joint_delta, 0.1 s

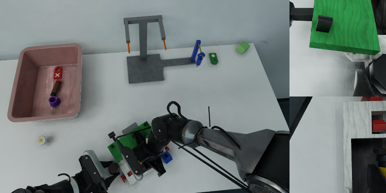R joints 43 113 -62 32 42 -99, 207 -2 21, -17 32 -93, 88 47 0, 20. L joints -27 102 -10 37 -49 -3, 191 91 27, 34 -68 -65, -90 -45 0, 35. Camera 95 1 703, 45 -5 -89, -12 -99 0

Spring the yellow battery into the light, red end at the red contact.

R501502502519499491485 L500500500500500500486
